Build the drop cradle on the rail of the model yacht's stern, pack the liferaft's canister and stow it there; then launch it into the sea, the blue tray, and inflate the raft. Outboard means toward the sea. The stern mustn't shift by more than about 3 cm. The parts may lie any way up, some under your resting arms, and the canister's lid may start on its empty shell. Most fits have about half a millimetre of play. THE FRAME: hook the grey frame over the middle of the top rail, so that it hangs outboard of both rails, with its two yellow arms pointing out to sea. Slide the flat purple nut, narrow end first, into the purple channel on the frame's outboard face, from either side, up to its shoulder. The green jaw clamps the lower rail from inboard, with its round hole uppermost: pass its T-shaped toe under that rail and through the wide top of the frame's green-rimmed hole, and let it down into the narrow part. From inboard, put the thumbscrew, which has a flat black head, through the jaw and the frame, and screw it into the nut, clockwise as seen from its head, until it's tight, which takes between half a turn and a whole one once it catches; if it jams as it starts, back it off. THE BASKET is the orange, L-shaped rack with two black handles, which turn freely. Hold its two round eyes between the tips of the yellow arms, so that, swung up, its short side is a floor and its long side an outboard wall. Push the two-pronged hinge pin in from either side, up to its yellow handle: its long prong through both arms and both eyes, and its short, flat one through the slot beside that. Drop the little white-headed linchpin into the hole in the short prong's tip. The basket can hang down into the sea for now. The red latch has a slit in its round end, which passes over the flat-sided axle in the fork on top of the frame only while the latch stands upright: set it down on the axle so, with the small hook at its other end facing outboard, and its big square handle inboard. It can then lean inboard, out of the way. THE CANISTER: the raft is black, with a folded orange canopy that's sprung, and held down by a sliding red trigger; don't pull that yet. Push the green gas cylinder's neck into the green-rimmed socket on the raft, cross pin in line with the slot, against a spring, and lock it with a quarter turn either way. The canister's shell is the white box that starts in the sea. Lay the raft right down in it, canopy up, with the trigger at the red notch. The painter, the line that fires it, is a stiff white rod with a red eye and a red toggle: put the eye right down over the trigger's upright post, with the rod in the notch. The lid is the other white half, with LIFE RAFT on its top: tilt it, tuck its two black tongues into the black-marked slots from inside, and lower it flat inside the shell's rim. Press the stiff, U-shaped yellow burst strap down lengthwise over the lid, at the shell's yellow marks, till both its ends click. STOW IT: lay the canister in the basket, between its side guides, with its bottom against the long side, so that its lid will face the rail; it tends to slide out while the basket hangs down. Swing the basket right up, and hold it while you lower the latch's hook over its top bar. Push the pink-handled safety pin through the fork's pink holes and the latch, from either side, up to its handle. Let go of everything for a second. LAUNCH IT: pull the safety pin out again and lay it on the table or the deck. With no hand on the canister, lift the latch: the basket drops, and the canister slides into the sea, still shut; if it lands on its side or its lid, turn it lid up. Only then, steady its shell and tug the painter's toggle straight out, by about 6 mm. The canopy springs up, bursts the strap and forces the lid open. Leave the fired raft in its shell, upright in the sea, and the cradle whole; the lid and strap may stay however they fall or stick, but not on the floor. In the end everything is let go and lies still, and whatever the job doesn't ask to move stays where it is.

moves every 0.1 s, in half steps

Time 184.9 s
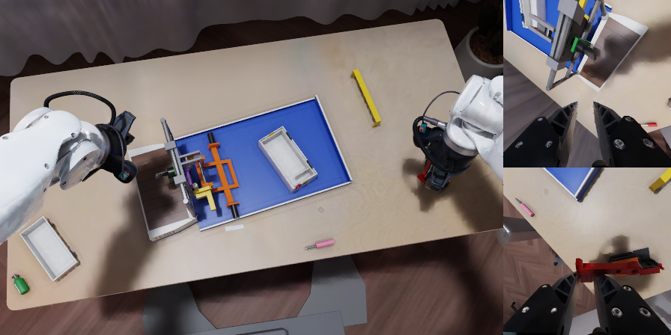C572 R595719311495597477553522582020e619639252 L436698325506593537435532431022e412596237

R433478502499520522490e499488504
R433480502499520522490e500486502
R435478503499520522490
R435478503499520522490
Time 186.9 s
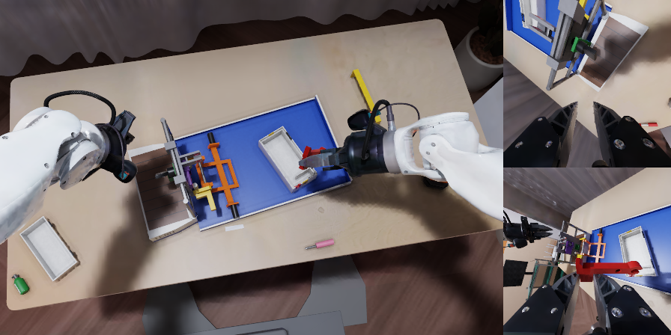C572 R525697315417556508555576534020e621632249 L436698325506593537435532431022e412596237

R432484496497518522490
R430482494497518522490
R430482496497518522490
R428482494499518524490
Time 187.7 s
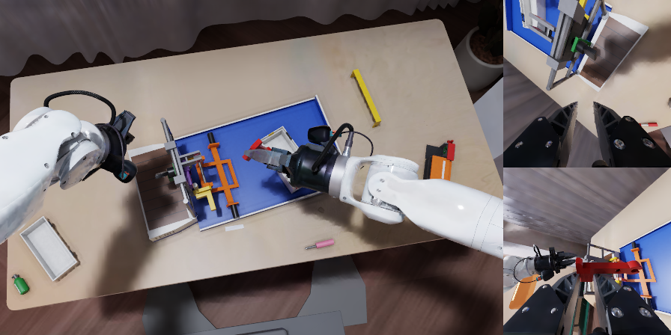C572 R496688316410524536532593518020e616639256 L436698325506593537435532431022e412596237

R426482493497518524490
R426482491497516524490
R426482493497518524490
R426482493497518524490
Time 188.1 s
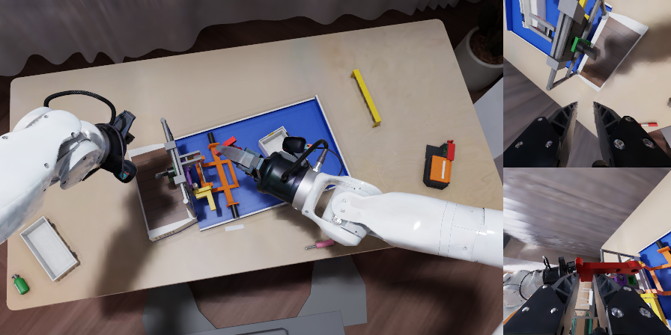C572 R483685317414510549519597513020e609647262 L436698325506593537435532431022e412596237

R424482491497516524490
R453490491498508516490e465542515
R460494494498508512490e468542510
R461492504498512514490
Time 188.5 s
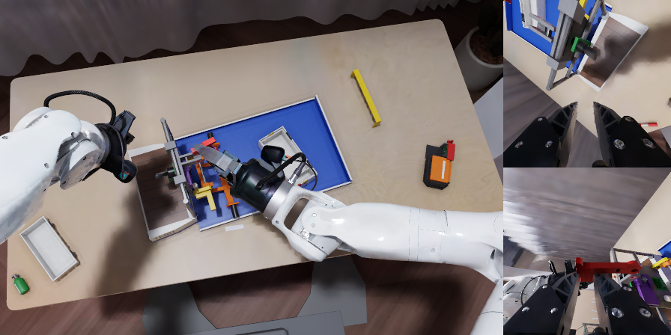C572 R473682316418500557508599511020e601655267 L436698325506593537435532431022e412596237

R454490497498510514490
R472494500499506510490
R476498499499504508490
R480502501499506508490
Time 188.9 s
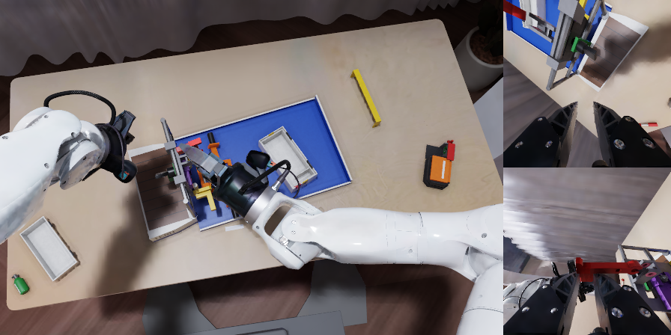C572 R467681316421495561502600510020e595660269 L436698325506593537435532431022e412596237

R478502499499506508490
R482504501499506506490
R482502501499504506490
R484502500499504506490
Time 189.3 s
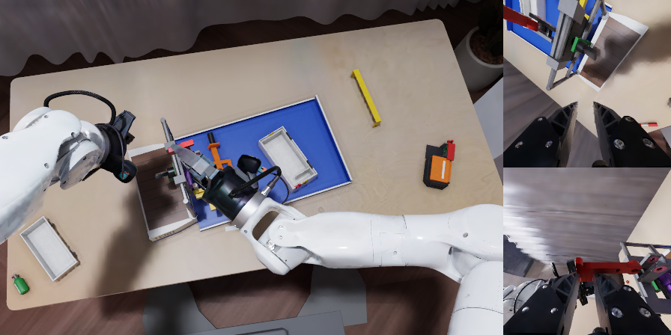C572 R463682316424492564498600509020e590664269 L436698325506593537435532431022e412596237

R486502500499504504490
R488502500499504504490
R494500501e493518493
R496500501e499512494
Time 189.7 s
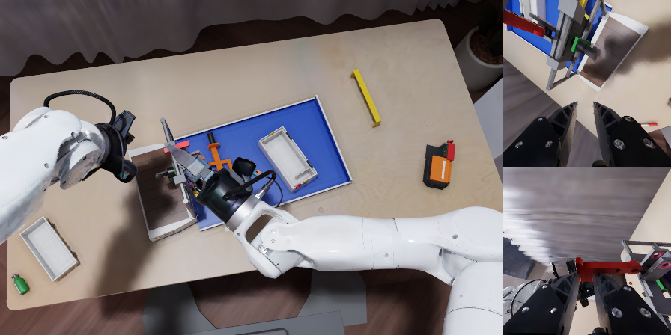C572 R462682316425491566496599509020e588667269 L436698325506593537435532431022e412596237

hold
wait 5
R502502498
R503506496
R503506496
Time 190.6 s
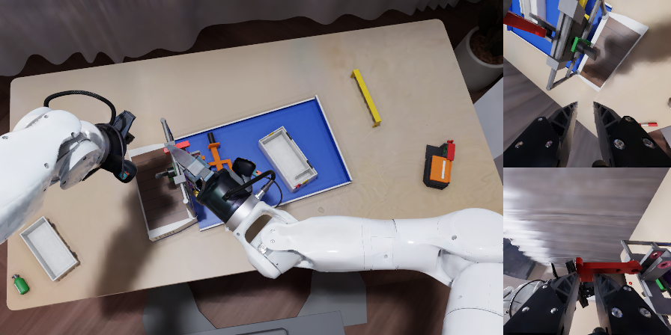C572 R462682316425491566495599509020e588668269 L436698325506593537435532431022e412596237

R502504498
R502504500
R502506500
R502506500
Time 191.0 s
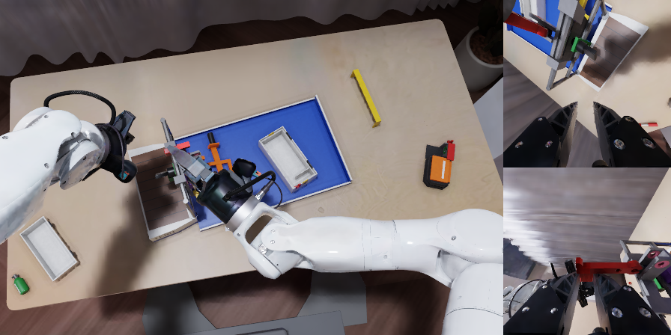C572 R462683316425491566495599509020e588668268 L436698325506593537435532431022e412596237

R502506500
R500504498
R500504498
R500504498
R501504496
R501504496e503510492
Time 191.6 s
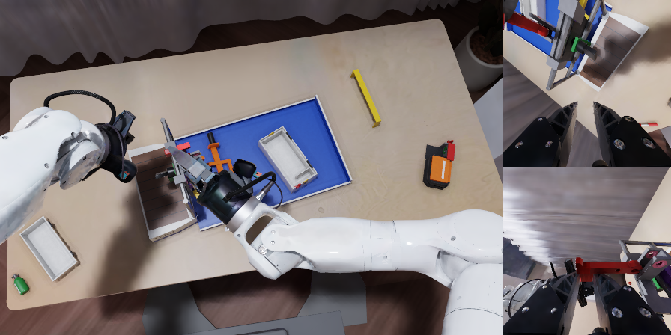C572 R462683316425490566495599510020e588668268 L436698325506593537435532431022e412596237

R501504496e503512490
R502502498
R500502500498500498490
hold
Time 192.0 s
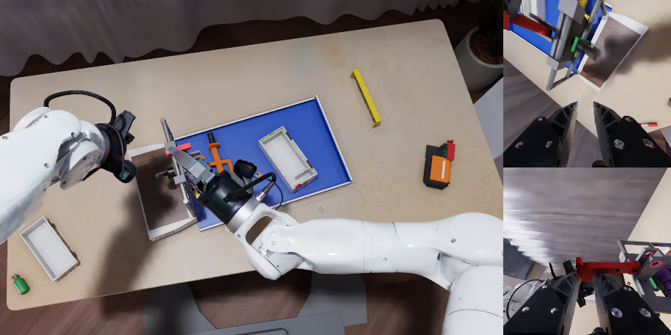C572 R462684316426491566496600509020e588670267 L436698325506593537435532431022e412596237

R498500500496500497490
hold
R498498500496500499490
R498500502
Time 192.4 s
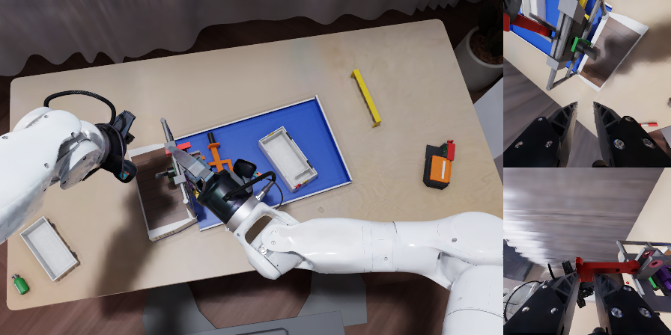C572 R462684316426493567497600507020e588669268 L436698325506593537435532431022e412596237

R498500502496498499490
R498500502494498497490
hold
R500498502e501506494
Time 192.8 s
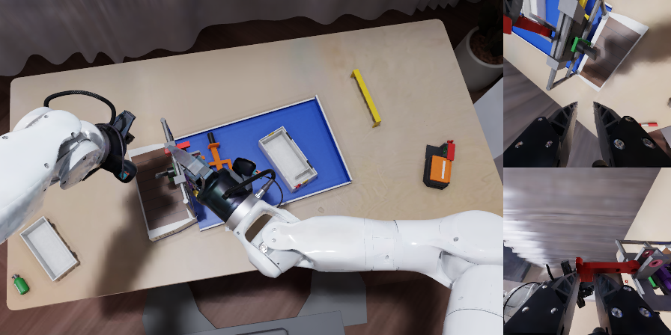C572 R462684317425495566498600505020e588669268 L436698325506593537435532431022e412596237

R500500502496500499490e501508494
hold
hold
hold
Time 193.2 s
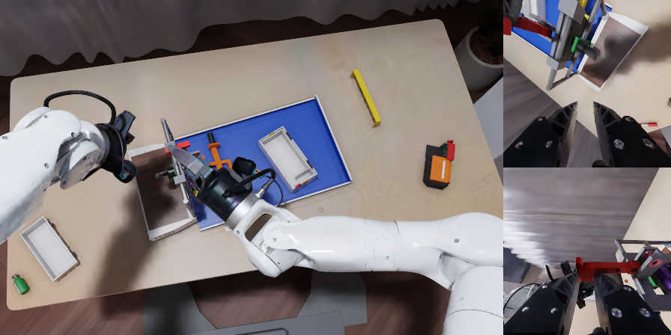C572 R462684317425496566498600503020e588669267 L436698325506593537435532431022e412596237

hold
hold
hold
hold
R499500504496502497490
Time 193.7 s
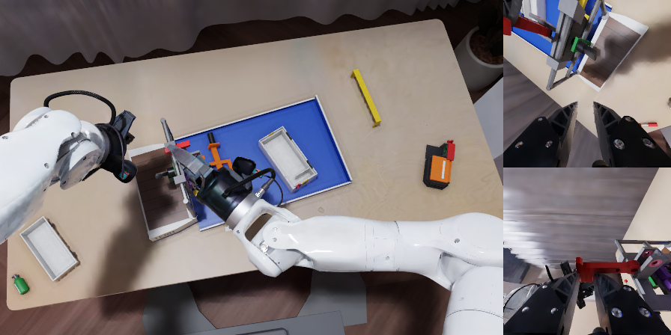C572 R462684317425497566499600503020e588669267 L436698325506593537435532431022e412596237

R497502506492502497490
R497502504494502499490
hold
hold
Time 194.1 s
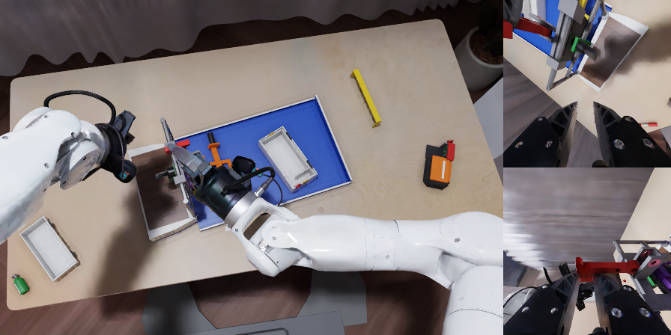C572 R462684317426500567499600500020e588669267 L436698325506593537435532431022e412596237

R500502500
R498504500
R498504500
R496504499
R496504499
R500504500
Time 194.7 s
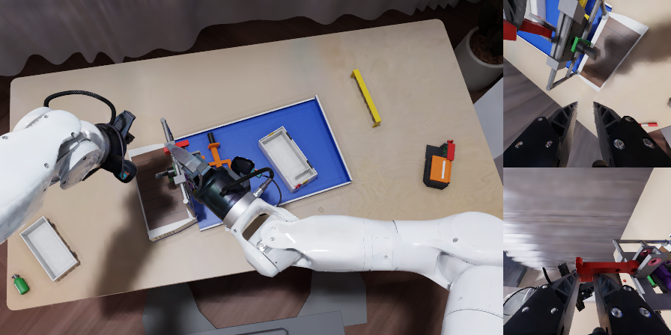C572 R461685317426500567499600500020e588669267 L436698325506593537435532431022e412596237

R500506500
R500508500
R500510500
R500514500
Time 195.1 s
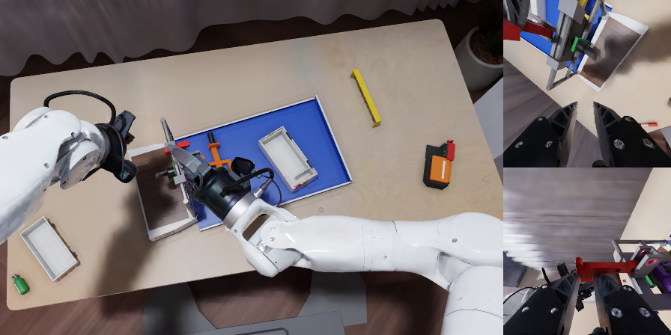C572 R461685317426500567499600500020e588670267 L436698325506593537435532431022e412596237

R500518500e499516490
R500514500e499514490
R500508502
hold
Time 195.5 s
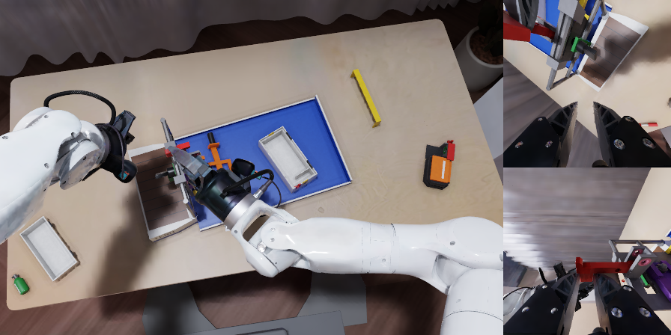C572 R461687317426499567499600500020e587672266 L436698325506593537435532431022e412596237

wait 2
R494506499504500486490
R488508496508500475490
R485510494508500471490
R485510494508500471490
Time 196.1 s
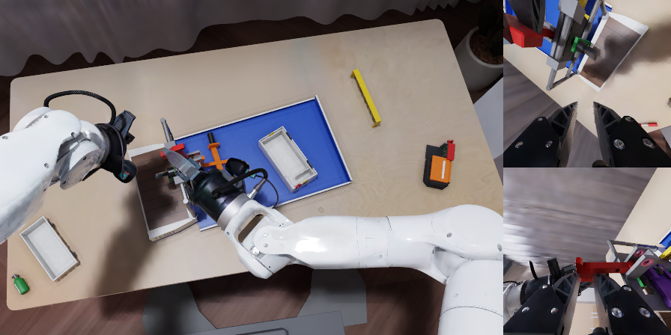C572 R459689317427508568515599505019e585667270 L436698325506593537435532431022e412596237

R490506497505500482490
R492506497506500485490e489498505
R492510497507500479490e487496508
R492508497504500484490
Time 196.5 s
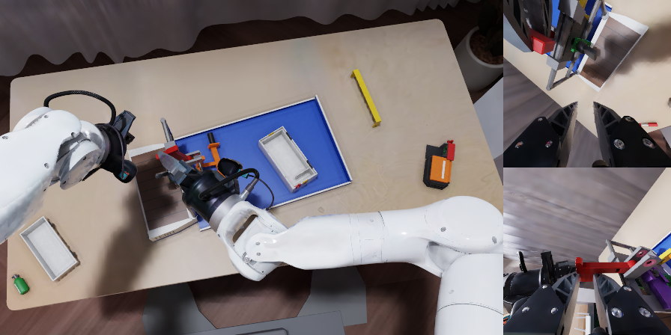C572 R457690316428515568528596509019e581664273 L436698325506593537435532431022e412596237

R492508497505500482490
R490510497507500477490
R492508497507500481490e482492510
R496504497503500492490e494506499
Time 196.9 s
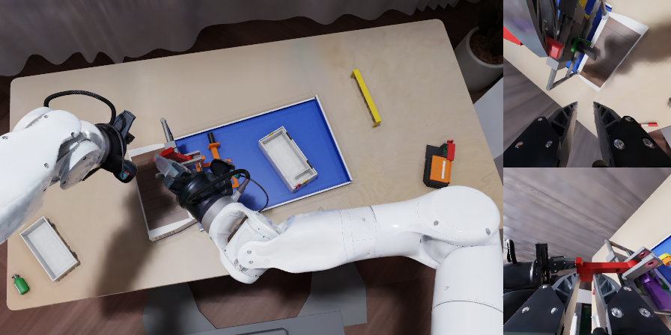C572 R455691316430521569540591513019e578661276 L436698325506593537435532431022e412596237

hold
hold
hold
R500502500500500500514
R500502500500500500509
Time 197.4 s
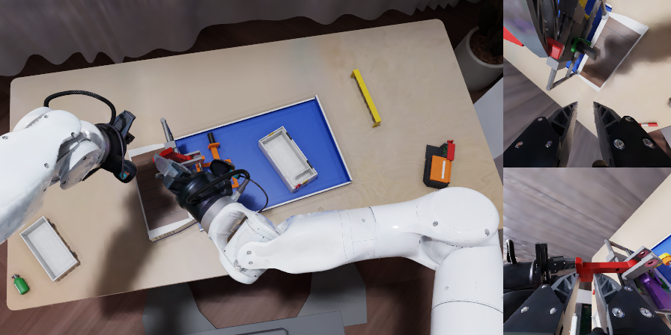C572 R455692315431521569540591513024e578662276 L436698325506593537435532431022e412596237

R500500500500500500506
hold
hold
hold
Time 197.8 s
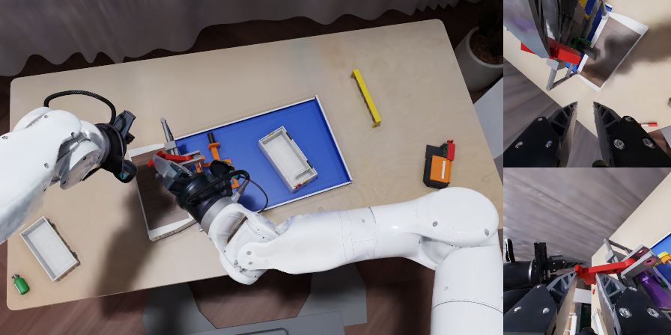C572 R455692315431521569540591512028e578662276 L436698325506593537435532431022e412596237

R509496493
R516494488
R516496484
R509498491e514516488
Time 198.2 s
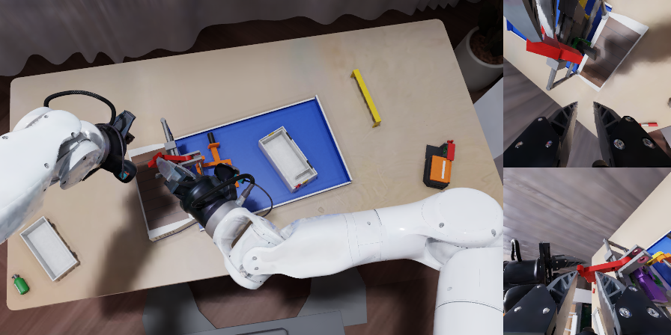C572 R457691313431521569540591513028e580661275 L436698325506593537435532431022e412596237

R507498491e514522484
R512500490
R512498488
R512498490
